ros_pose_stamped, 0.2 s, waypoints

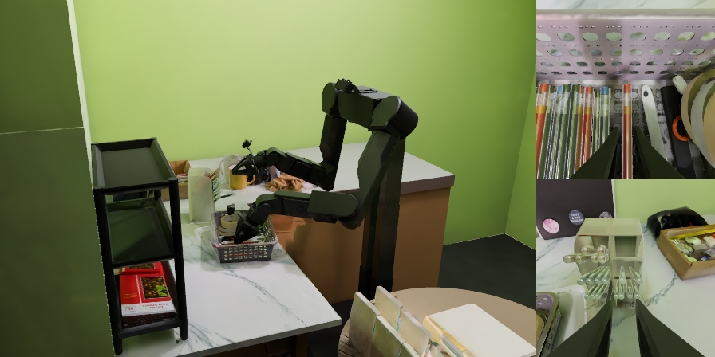R 461 -220 193, 89 -27 -37, -29 -96 1, 23. L 546 68 28, 58 -15 -80, -24 -97 0, 16. Camera 1010 1610 856, -33 -88 -34, -94 35 0
right_pose: {position: {x: 0.4609, y: -0.2198, z: 0.1929}, orientation: {x: 0.818, y: -0.119, z: 0.556, w: 0.084}}
right_gripper: {position: 0.0229}
left_pose: {position: {x: 0.5460, y: 0.0685, z: 0.0280}, orientation: {x: 0.943, y: -0.114, z: 0.310, w: 0.040}}
left_gripper: {position: 0.0162}

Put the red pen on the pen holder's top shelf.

right_pose: {position: {x: 0.4596, y: -0.2087, z: 0.1934}, orientation: {x: 0.804, y: -0.108, z: 0.579, w: 0.075}}
right_gripper: {position: 0.0284}
left_pose: {position: {x: 0.5458, y: 0.0685, z: 0.0259}, orientation: {x: 0.943, y: -0.113, z: 0.309, w: 0.040}}
left_gripper: {position: 0.0000}
